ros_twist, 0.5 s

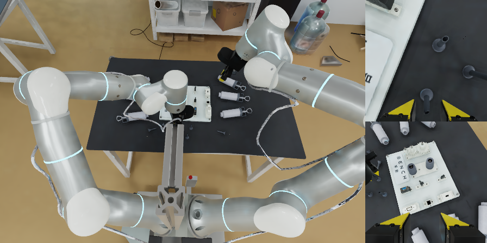R 594 -169 279, 10 32 -94, 94 -34 -1, 33. L 438 46 48, -1 1 -100, -94 -35 1, 29. Camera -95 20 1034, 49 0 -87, 4 -100 3

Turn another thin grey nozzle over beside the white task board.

right_twist: {linear: {x: 0.009, y: -0.030, z: 0.016}, angular: {x: -0.26, y: 0.13, z: -0.37}}
right_gripper: {position: 0.034}
left_twist: {linear: {x: 0.007, y: 0.023, z: 0.072}, angular: {x: 0.00, y: 0.00, z: -0.26}}
left_gripper: {position: 0.030}
